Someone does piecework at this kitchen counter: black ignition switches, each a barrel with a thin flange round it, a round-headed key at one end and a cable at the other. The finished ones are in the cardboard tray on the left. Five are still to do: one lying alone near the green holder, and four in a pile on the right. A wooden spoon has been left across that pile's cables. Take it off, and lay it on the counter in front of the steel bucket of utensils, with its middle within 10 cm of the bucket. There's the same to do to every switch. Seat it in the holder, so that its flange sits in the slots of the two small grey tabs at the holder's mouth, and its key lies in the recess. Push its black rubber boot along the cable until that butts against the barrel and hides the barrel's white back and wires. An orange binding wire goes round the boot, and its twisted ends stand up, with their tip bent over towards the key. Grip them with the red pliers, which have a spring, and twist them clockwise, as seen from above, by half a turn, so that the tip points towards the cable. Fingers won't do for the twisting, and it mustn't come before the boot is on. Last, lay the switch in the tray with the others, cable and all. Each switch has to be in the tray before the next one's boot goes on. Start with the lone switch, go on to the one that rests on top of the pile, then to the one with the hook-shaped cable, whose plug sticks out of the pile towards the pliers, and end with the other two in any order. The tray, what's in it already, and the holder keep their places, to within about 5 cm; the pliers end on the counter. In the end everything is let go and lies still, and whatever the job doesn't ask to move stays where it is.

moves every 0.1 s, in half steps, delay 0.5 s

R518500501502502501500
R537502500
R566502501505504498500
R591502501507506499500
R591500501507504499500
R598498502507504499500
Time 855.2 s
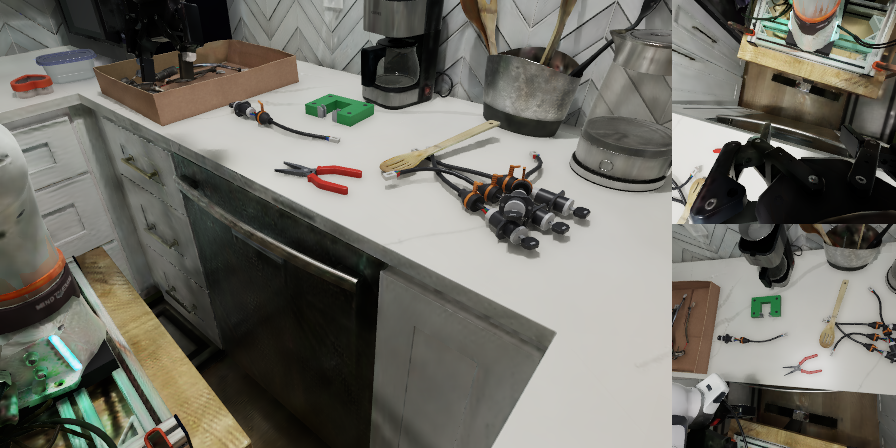C535 R433553425499593464415518550084e372470347

R601498504507504499500
R607496505507504499500
R585496504
R587496505504502500500
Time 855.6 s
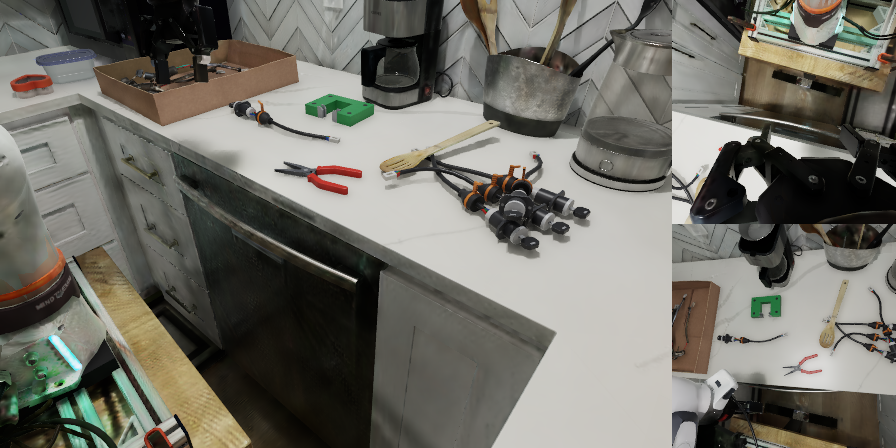C535 R441554424498595467417516553084e374469349

R593496506505502498500
R605496504508504498500
R584496502
R587496501505502498500
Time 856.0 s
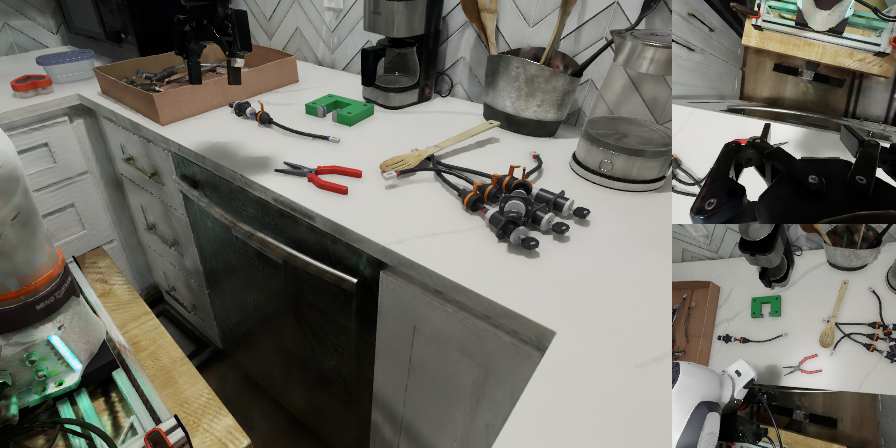C535 R455555424497596472419514557084e379467354

R592496504505502498500
R605496504505502498500
R586496503
R591498501505502498500
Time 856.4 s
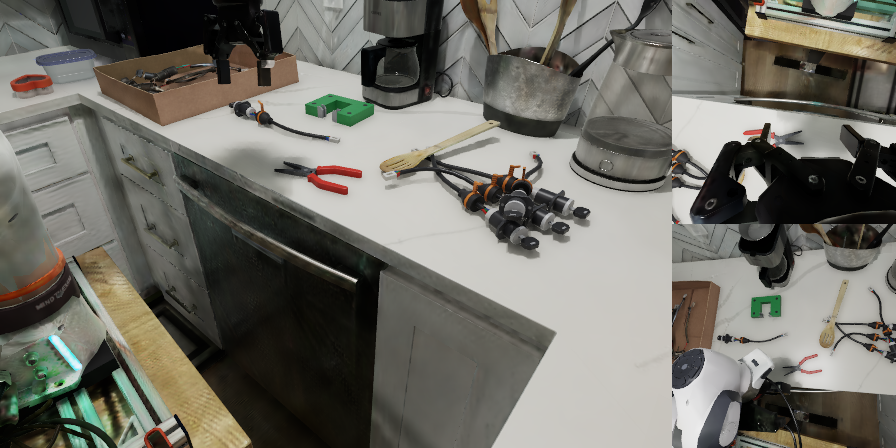C535 R466555424496597475421512560084e383466357

R595498503505502498500
R606496503506502497500
R586496503
R589498502505502498500
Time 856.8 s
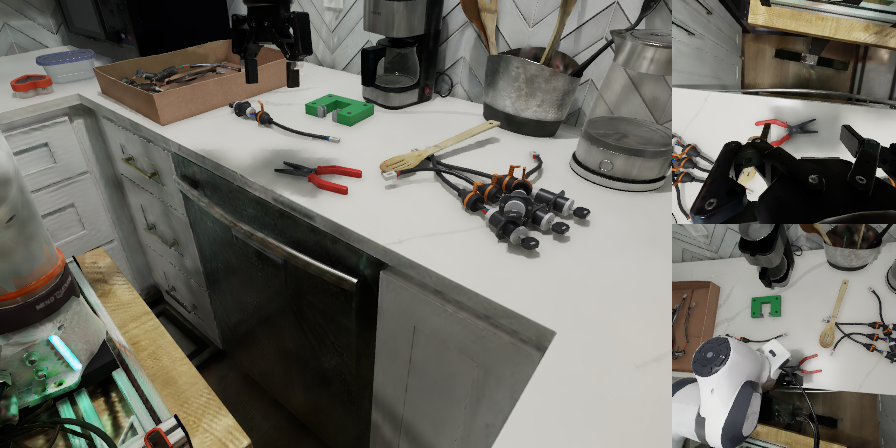C535 R477556425496598479422510562084e389466361

R594498505507502499500
R605498504507504499500
R585498504507502499500
R587500508509502500500
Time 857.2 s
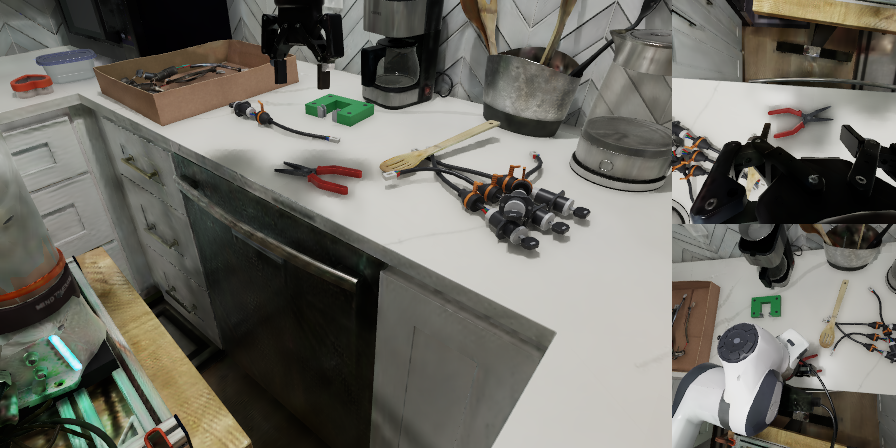C535 R490556424497598482424509564084e396466366

R590498512511504501500
R602498511512504500500
R583496508509502500500
R587498508509502500500
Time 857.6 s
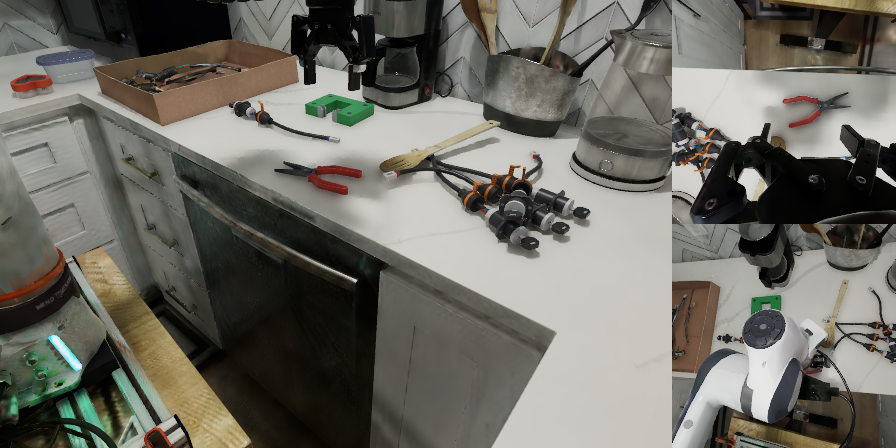C535 R500556424498599484425509566084e402467369

R593498511511504501500
R604498511512504500500
R585498509510502499500
R590500507510502499500
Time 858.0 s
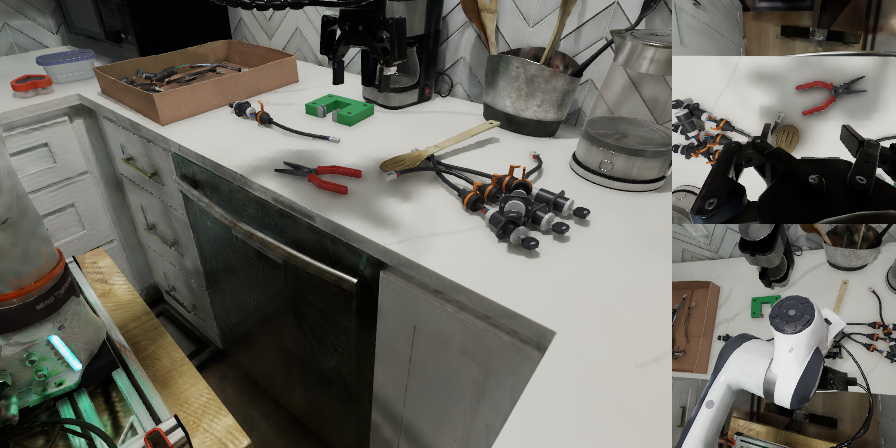C535 R513557424498599488427507568084e410469374

R594498509510502499500
R598496509510502499500
R586498507510502499500
R577498507507502499500
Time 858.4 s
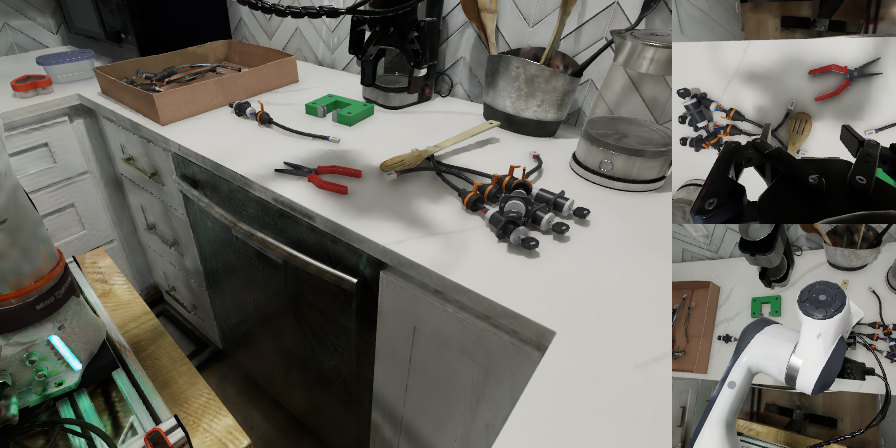C535 R523557424498600491429504570084e417471377

R567498508507502499500
R560494508506500501500
R552494506506500501500
R544492504
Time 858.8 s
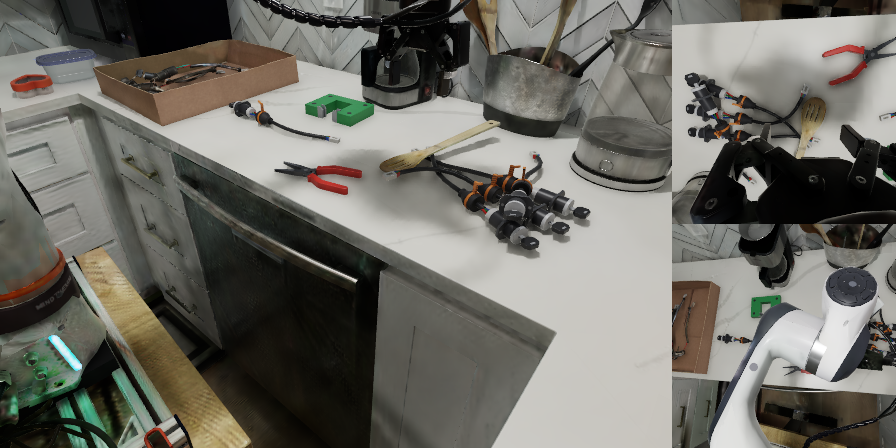C535 R534558424499600495430503572084e424474380

R533492503
R529492502
R527492501503498502500
R527492501
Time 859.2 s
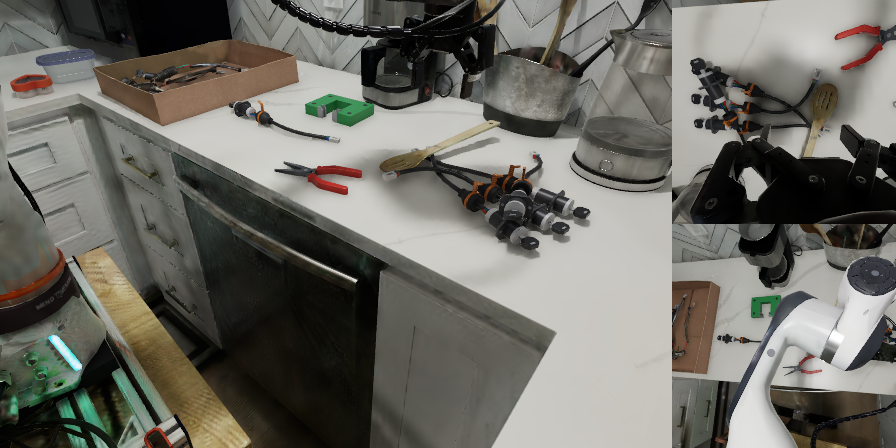C535 R543559425500600497431502573084e430478382

R525492500505500503500
R519492499
R513492498
R508492498
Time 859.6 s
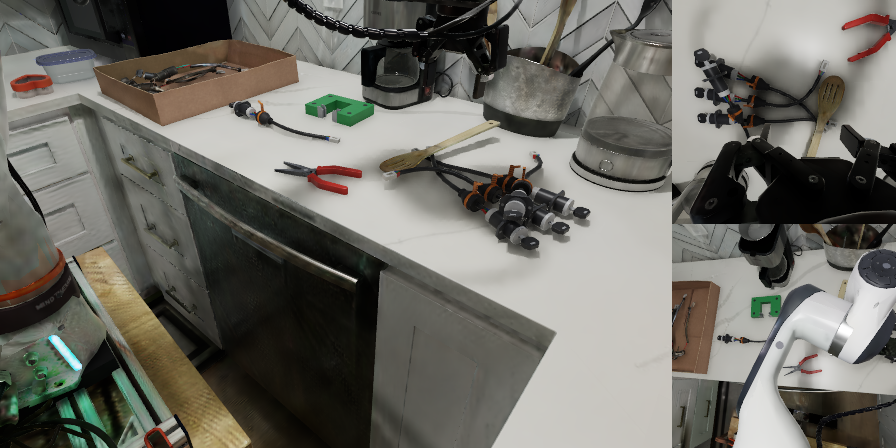C535 R546559425500600498432502573084e433480383

R504492500
R504492500
R504492500
R505494498
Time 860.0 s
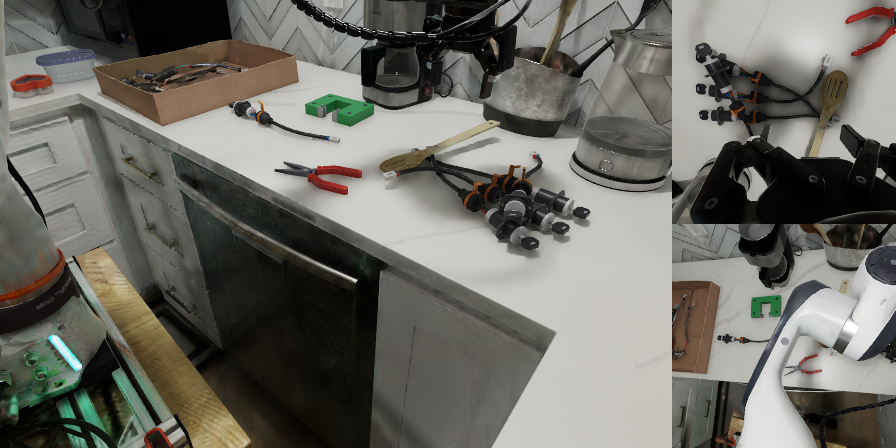C535 R549559425500600499432501574084e435481384

R504496500
hold
hold
hold
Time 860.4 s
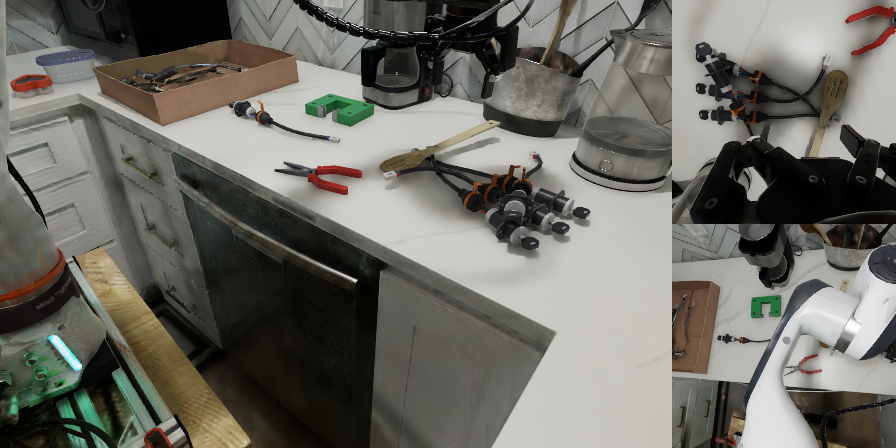C535 R549558425500600500432500573084e435481384

hold
hold
hold
R503512515500502500462
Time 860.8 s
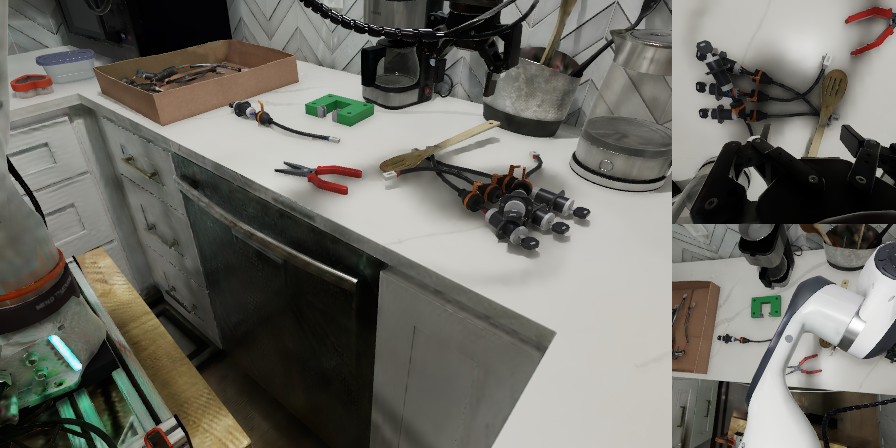C535 R549558425499600500432499573084e436482384

R507526529500506500462
R514542552500510500465
R520556571498514499475
R522554570499514497485
R527556575500516496494
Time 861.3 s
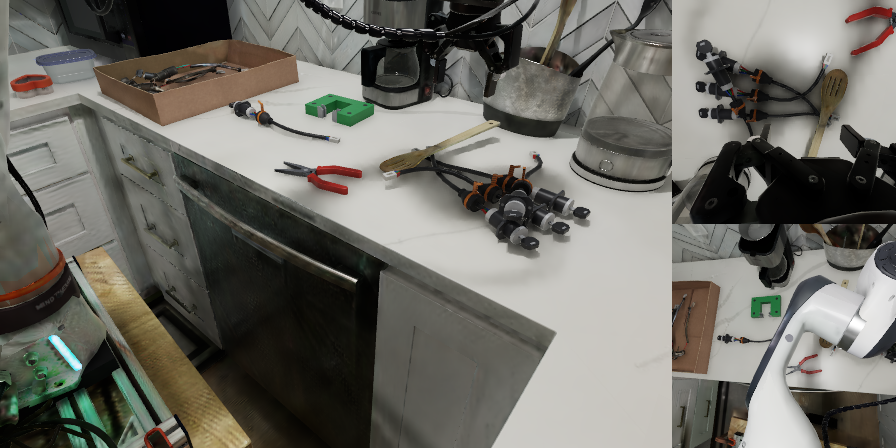C535 R550558425499600500432499573081e437483385

R530556577500518496500
R531552575500518496500
R532558578501518494500
R534562579501518494500
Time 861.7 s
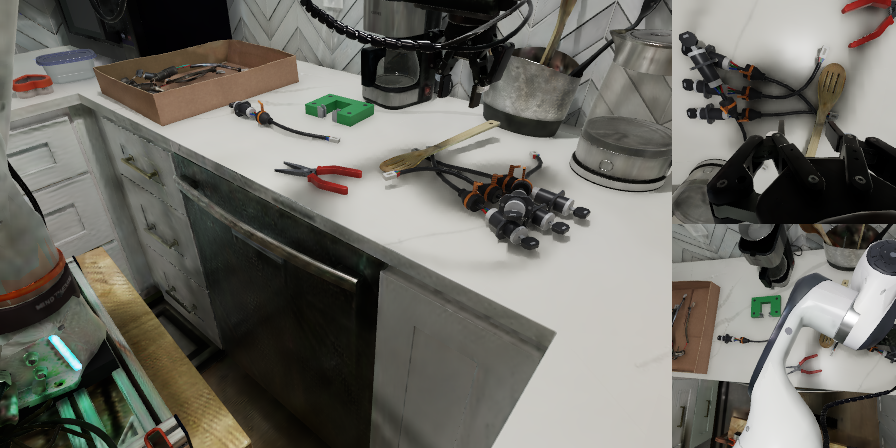C535 R550564432497600500433498575045e440486387

R530556570501518494500
R527560559500516496500
R524558548502514497500
R521550537503510495500
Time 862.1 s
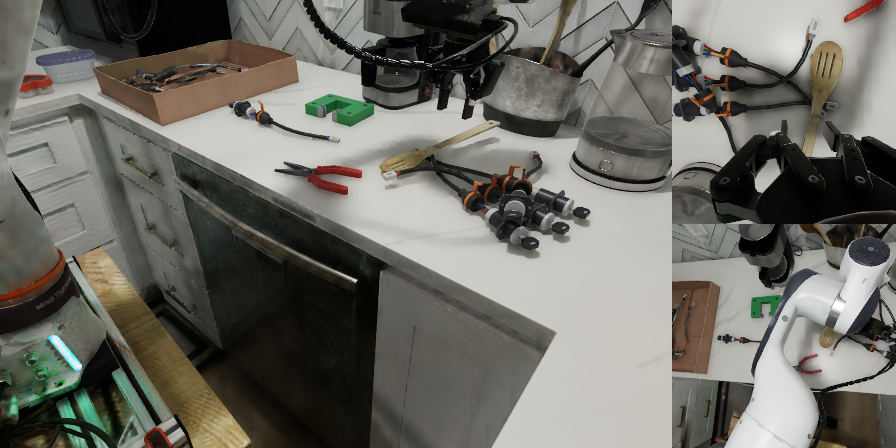C535 R552573442497600499438499578046e444492393

R517546526503508495500
R514538520503508495500
R511532518503508495500
R507524516503508495500
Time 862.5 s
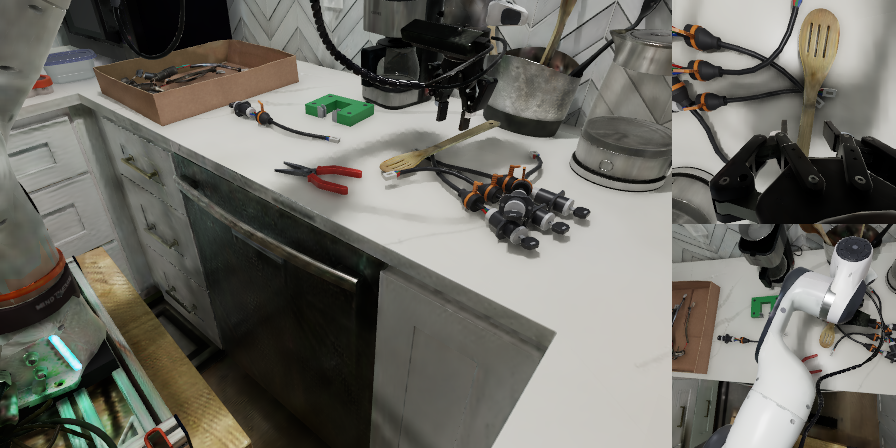C535 R555583450497600499442499581046e449499397

R506522515502508497500
R504520514502506497500
R504520514502506497500
R504520514503506495500
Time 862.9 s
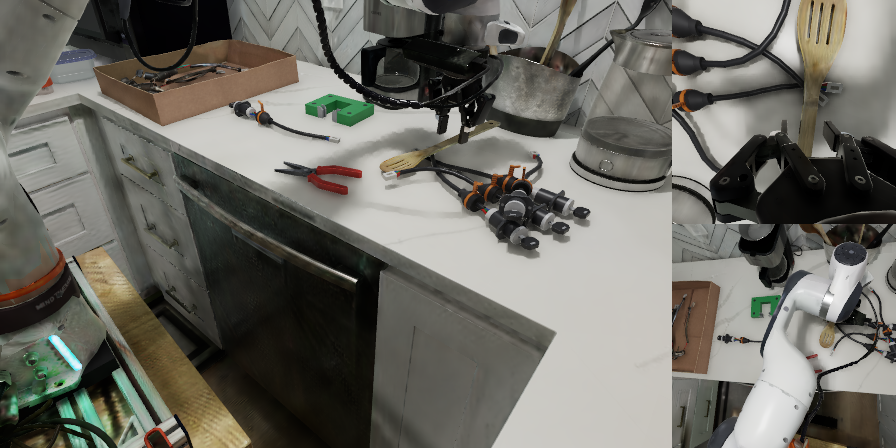C535 R556589451497600499443499582046e450503398

R504522514503506495500
R502518513502506497500
R499512511502506497500
R499506511502506497500
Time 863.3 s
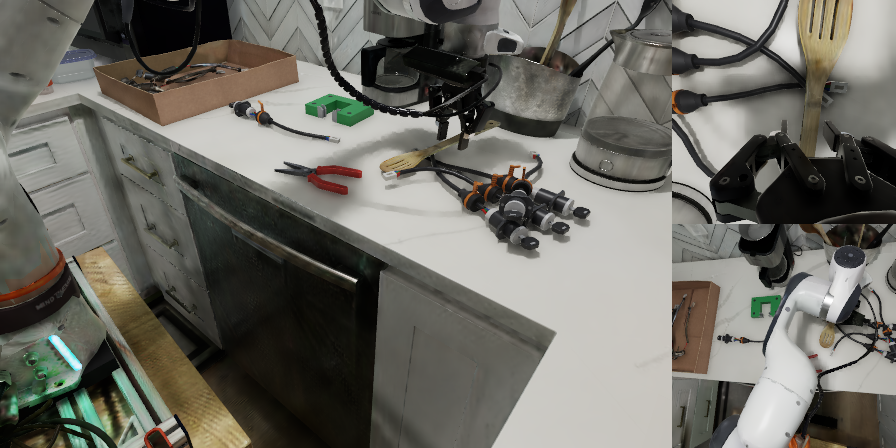C535 R556592451497600499443499582046e451504399

R500502512502506497500
R501502510502506497500
R501502510502506497500
R500502509502506497500
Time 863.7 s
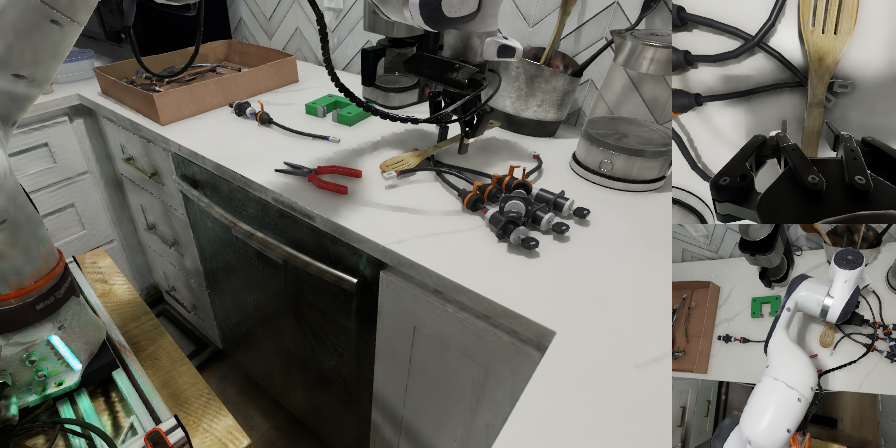C535 R557594452497600499443499582046e452505399

R498504503
R497502498
R496500495
R496496495
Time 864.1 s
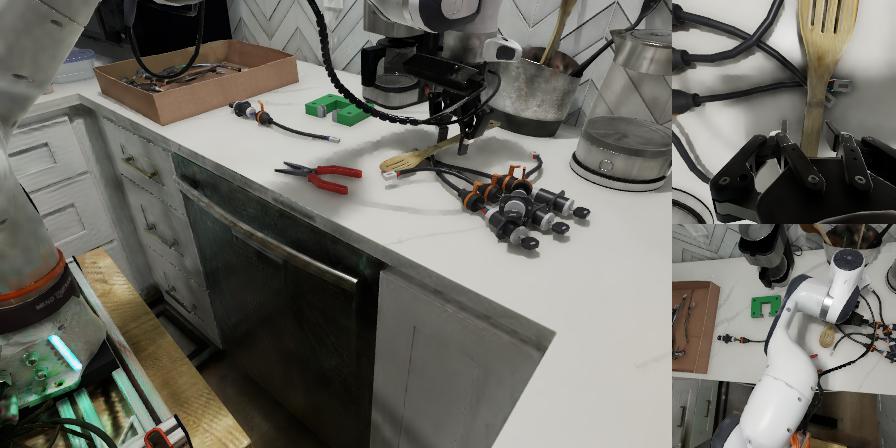C535 R557594453498600500444499583046e452505399

R498494496
R498494496
R498494496
R498496496
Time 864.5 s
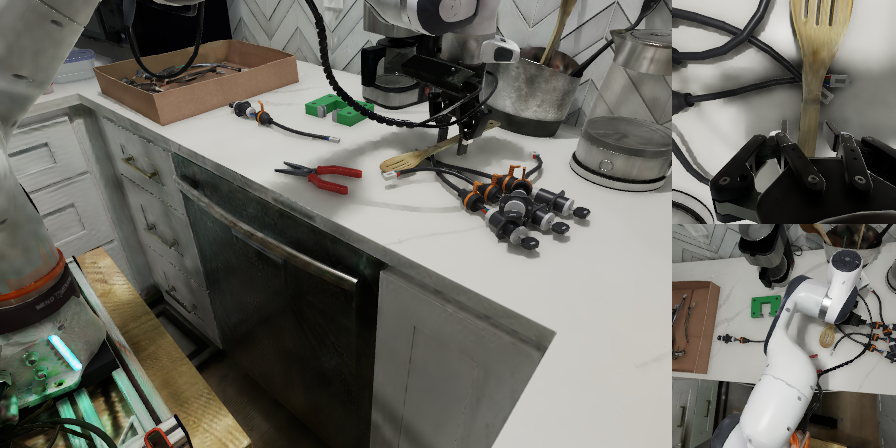C535 R557595454499600500445499584046e451505399

R498498496
R498498496
hold
hold
hold
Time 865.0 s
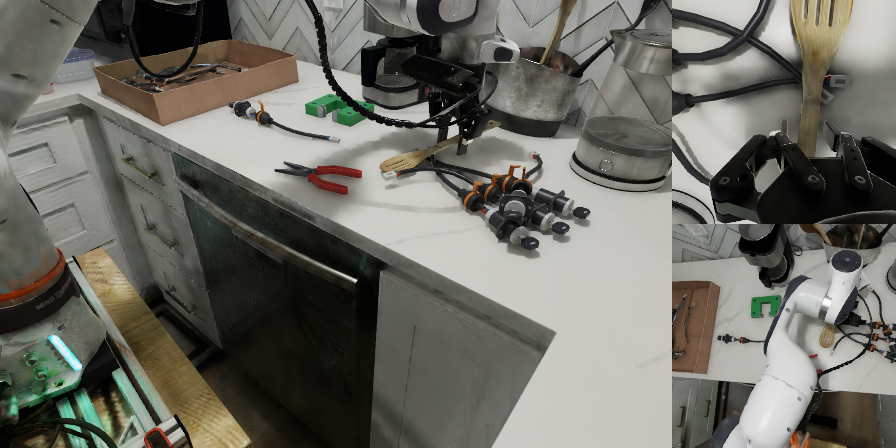C535 R557595454499600501445499584046e451505399

hold
hold
R502500501500500500460
R502500501500500500460
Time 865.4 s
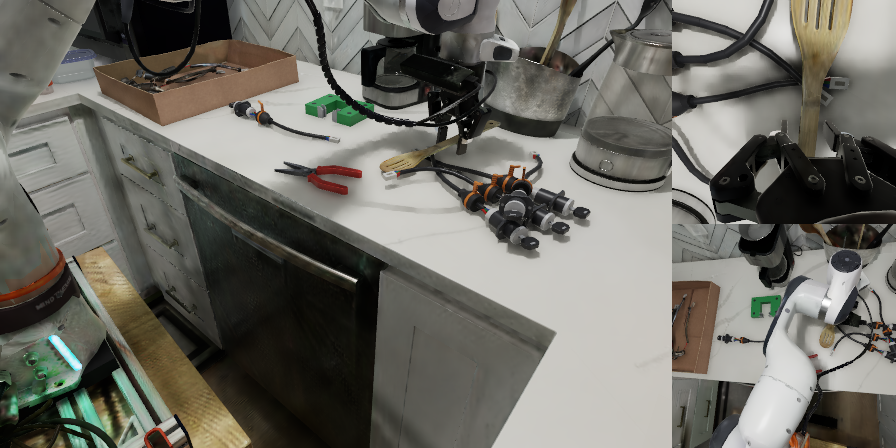C535 R557595453499600500445499584046e451504399

R502500501500500500460
R502500501500500500467
R502500501500500500477
R502500501500500500478
R502500501500500500478
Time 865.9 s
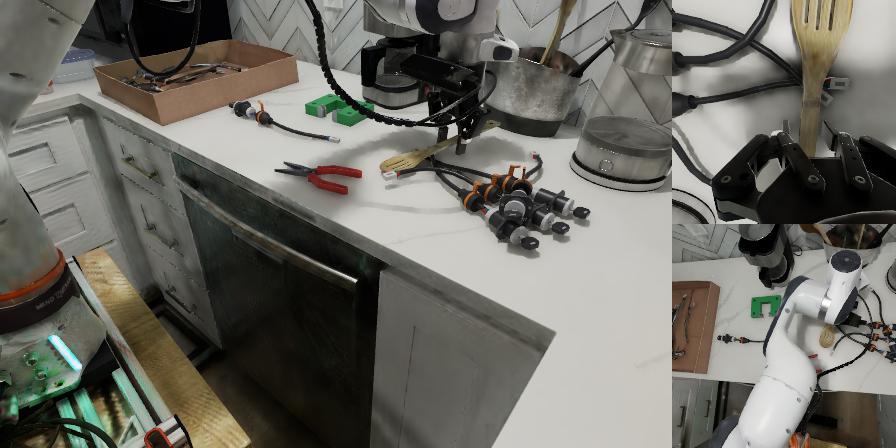C535 R557595453499600500445499584033e451504399

R502500501500500500478
hold
hold
hold
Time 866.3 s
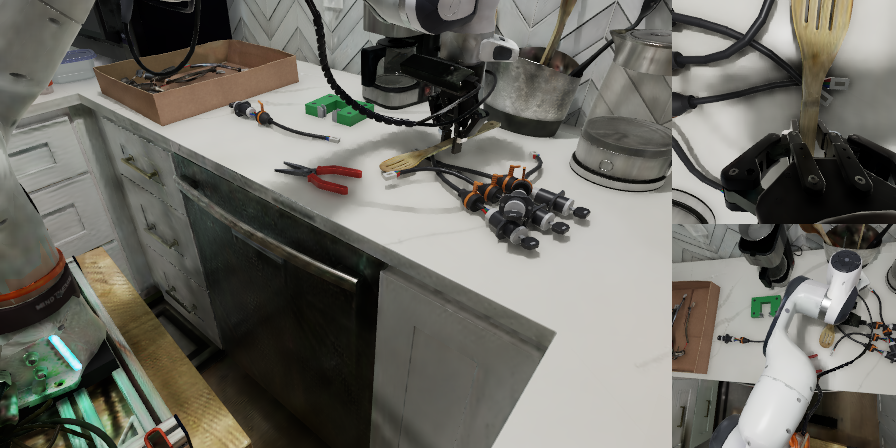C535 R557594453499600500445500584022e451504399

hold
R502478501
R502454501
R503426502502506501490
R503406502502512504490
R509424505508526507490
R515448511511536509490
R520478518515544511490
R523494524518546513490
R527504529519548511490
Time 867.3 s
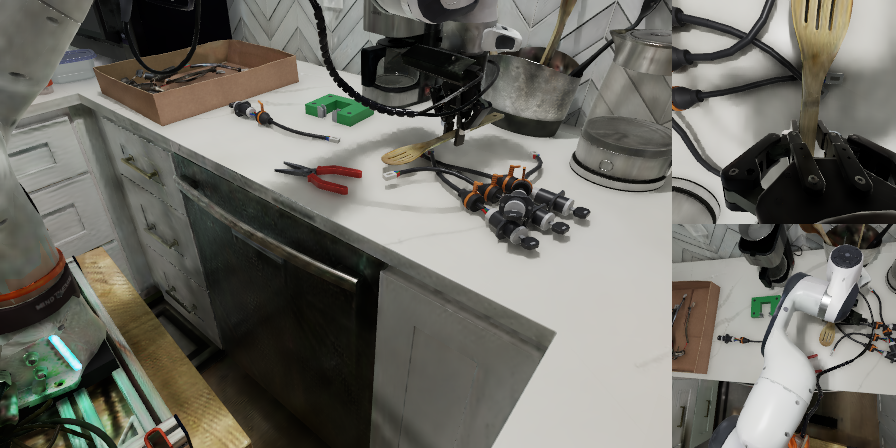C535 R558585454500600501449499586022e451503398

R531506531520548509490
R530506533521548507490
R529502535521548507490
R530500536521550503490
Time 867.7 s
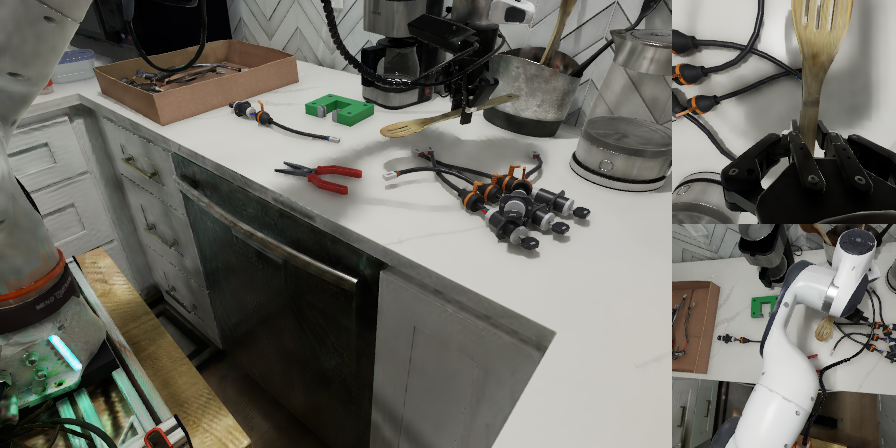C535 R560578454498600506466494594022e452504397

R535498536522550501490
R534500533523550499490
R533502530523550499490
R533506528522550498490
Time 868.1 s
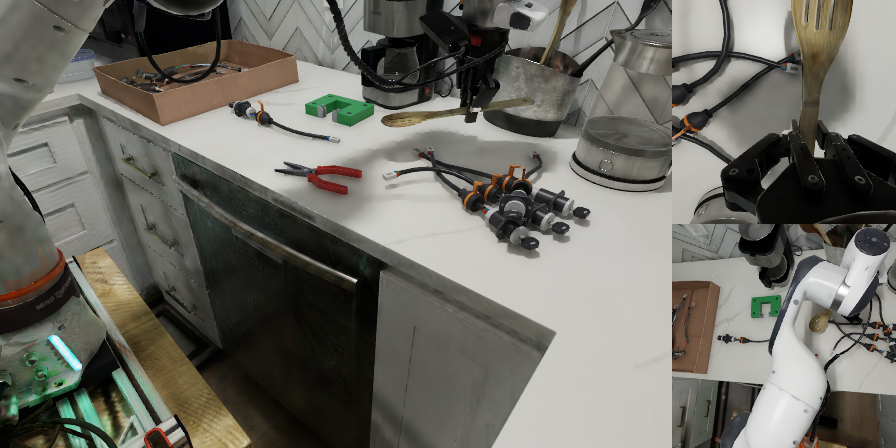C535 R564579456497599514491486599022e455507397

R532508525522550498490
R530510524520550497490
R530512524521550496490
R530514524519550495490
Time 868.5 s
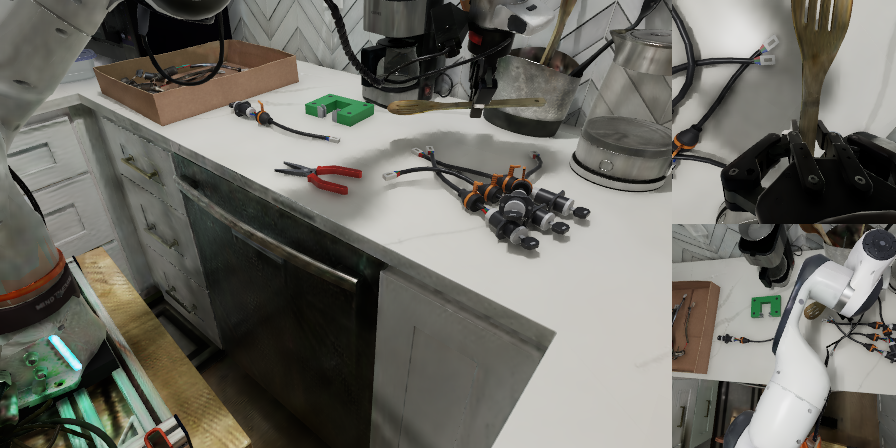C535 R569577460503597524516476596022e455508396

R528514520519546495490
R517510514514534496490
R515510511512530495490
R514508508511528497490
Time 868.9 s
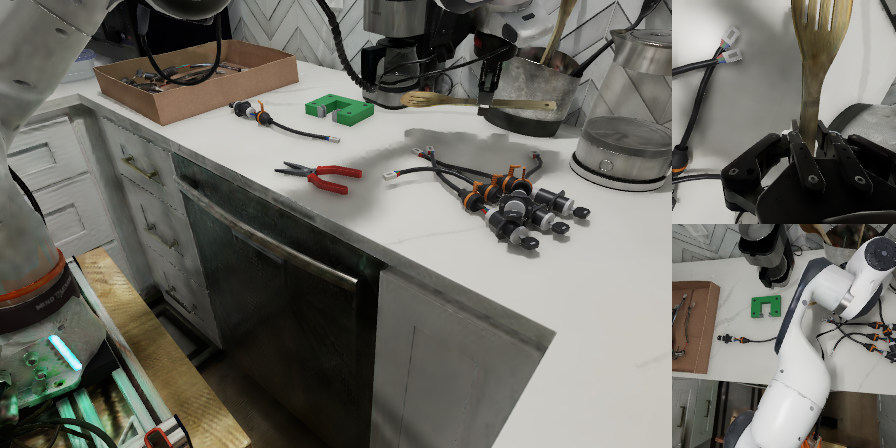C535 R575578464512594531538466586022e455508397

R513508505509526496490
R513510505509524496490
R508508502506518497490
R509508505506516497490
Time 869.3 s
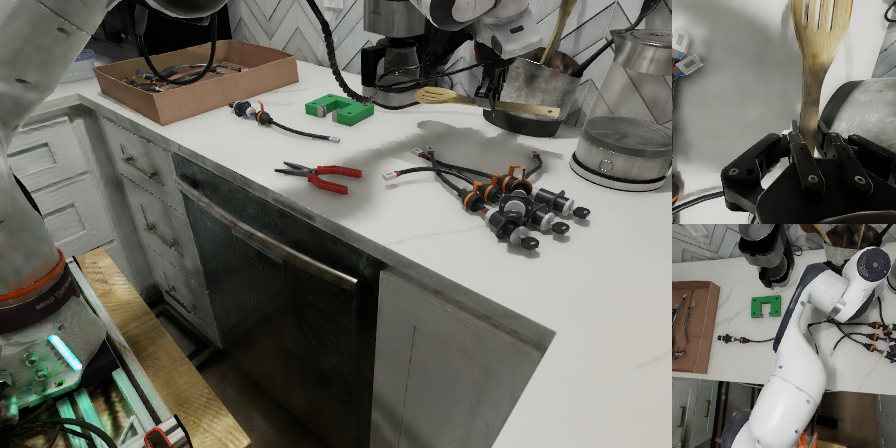C535 R580580468523591535554458573022e454508398

R511508504506518497490
R511508504506518497490
R508510502506512497490
R506510501504508498490
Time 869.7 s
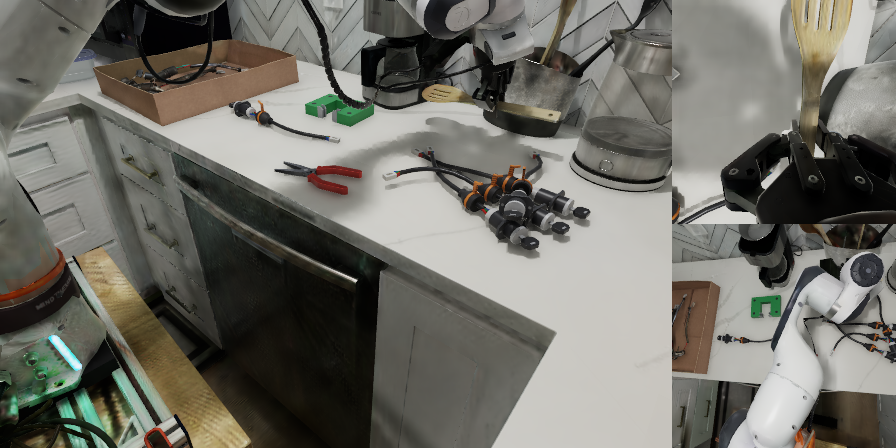C535 R582580469528589536560455566022e454508399

R503508499
R503506499
R503506499
R503506499
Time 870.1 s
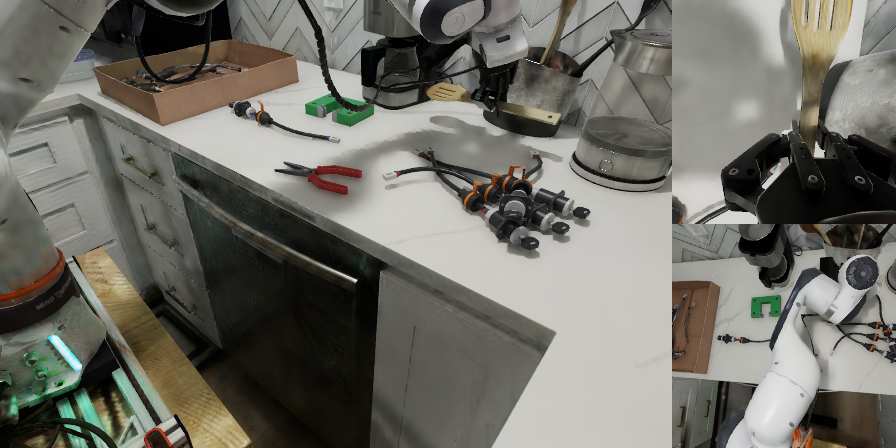C535 R583581469532588536564452561022e453508400

R501506498
R500506500
R502504501
hold
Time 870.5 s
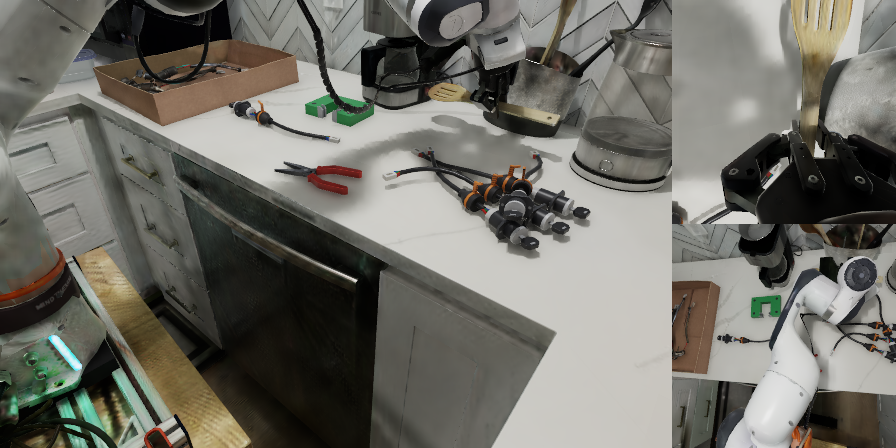C535 R583581469532588536565452559022e453508401

hold
hold
hold
hold
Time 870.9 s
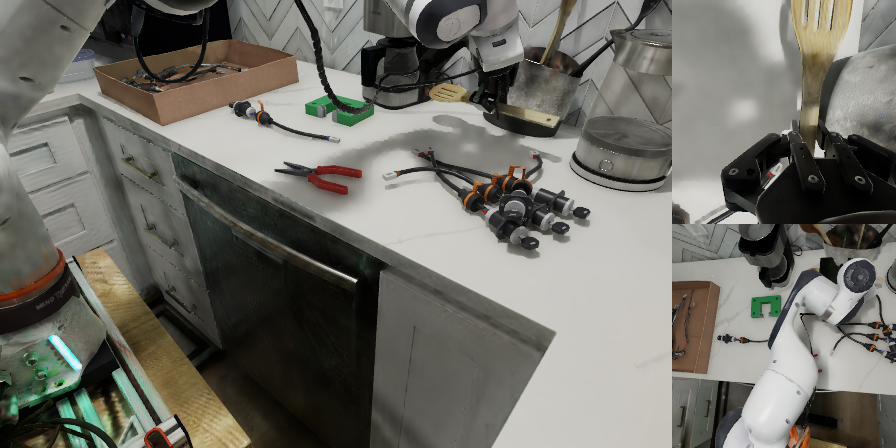C535 R583582469533587536565451558022e452508401

R511512509501498498490
R522526515502498497490
R529538521505498496490
R535546524505498496490
R531546522505498496490
R526540519
R520524514
R515508511
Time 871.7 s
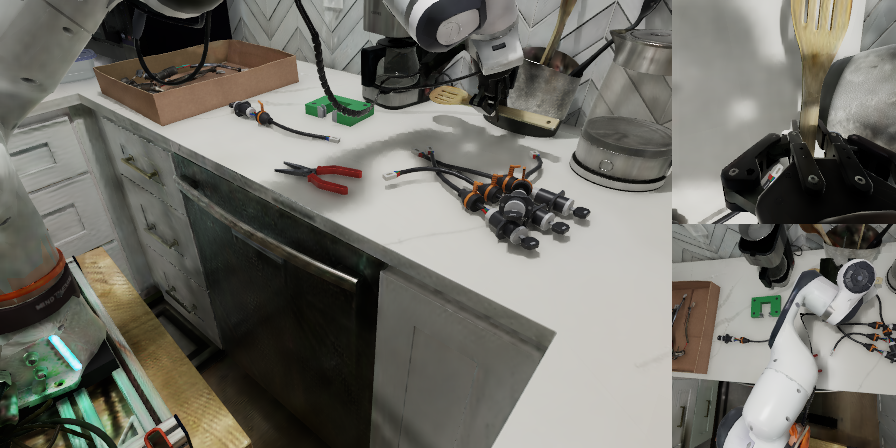C535 R584584470534587536565451558022e453511402

R511496509
R509492508
R505492507
R504496505
